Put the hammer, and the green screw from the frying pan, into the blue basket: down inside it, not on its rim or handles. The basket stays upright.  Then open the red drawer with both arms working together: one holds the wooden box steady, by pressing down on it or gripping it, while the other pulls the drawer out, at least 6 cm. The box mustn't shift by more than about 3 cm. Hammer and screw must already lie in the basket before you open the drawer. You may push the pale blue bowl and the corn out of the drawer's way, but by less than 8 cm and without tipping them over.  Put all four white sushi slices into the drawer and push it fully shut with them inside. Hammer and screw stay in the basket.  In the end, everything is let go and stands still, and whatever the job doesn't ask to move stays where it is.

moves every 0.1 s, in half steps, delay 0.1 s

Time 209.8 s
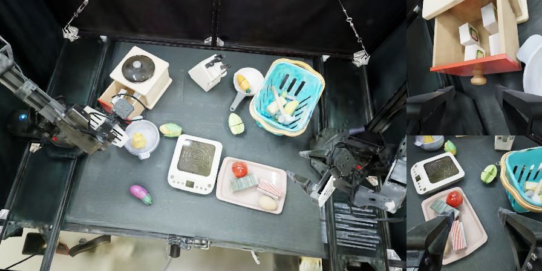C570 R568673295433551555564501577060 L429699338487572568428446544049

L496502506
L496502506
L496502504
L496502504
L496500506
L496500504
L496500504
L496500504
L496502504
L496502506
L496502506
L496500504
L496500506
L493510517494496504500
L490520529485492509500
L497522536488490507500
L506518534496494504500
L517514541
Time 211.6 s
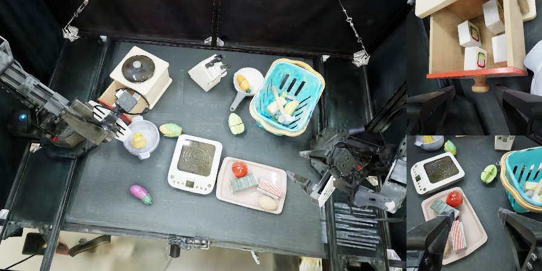C570 R568673295433551555564501577060 L430702343482576562427447544049

L526512552
L530510560
L533508562
L538506559500500498500
L540506555
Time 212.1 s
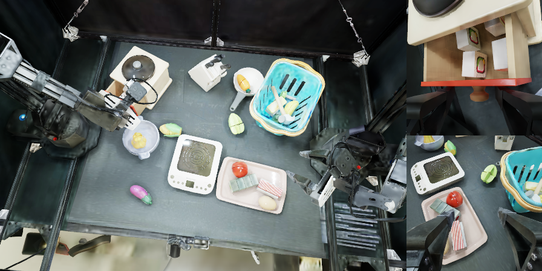C570 R568673295433551555564501577060 L435705355481576562429446545049

L529504540
L526502532
L526500528
L524500528
L520500521
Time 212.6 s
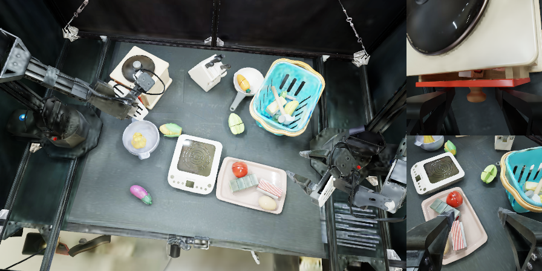C570 R568673295433551555564501577060 L440706363481577562429446545049

L517498517
L517498517
L517498515
L515498515
L517496515
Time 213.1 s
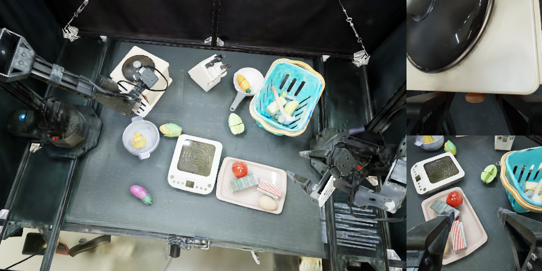C570 R568673295433551555564501577060 L441707365481576561429446545049

L517496519
L515496515
L513496511
L511494507
L510494505
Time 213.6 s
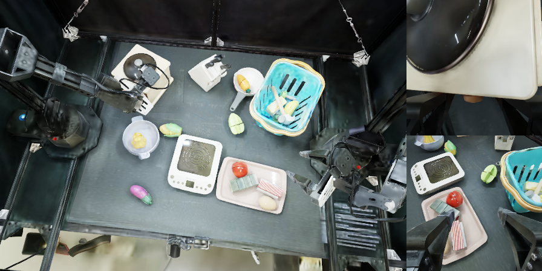C570 R568673295433551555564501577060 L442707367480577561429446545049

L508496503
L508496503
L508496503
L508496503
L506496504
L506496504
L506496502
L506496504
L506496502
L506496502
L506496504
L509478483
L513458465
L514430441
L513414429
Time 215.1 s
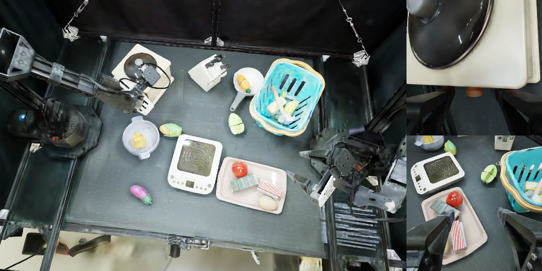C570 R568673295433551555564501577060 L444701363481576562429446544049

L507404433
L502400440
L499410452
L499422458
L502442468
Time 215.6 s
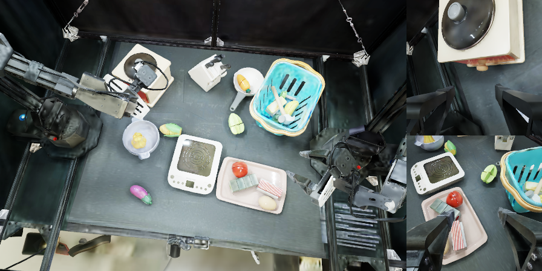C570 R568673295433551555564501577060 L444682352481576562428446544049

L502458474
L501476484
L503488490
L504492494
L504494494
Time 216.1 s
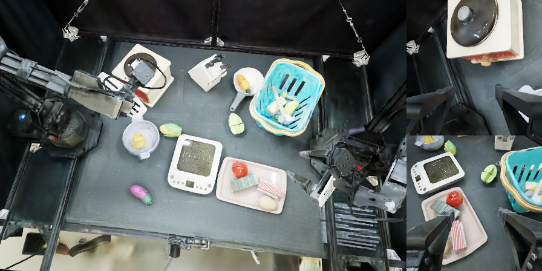C570 R568673295433551555564501577060 L444677350481576562428446544049

L504496494
L504496494
L504496494
L504496494
L504496494
L502496494
L502498494
L502498498
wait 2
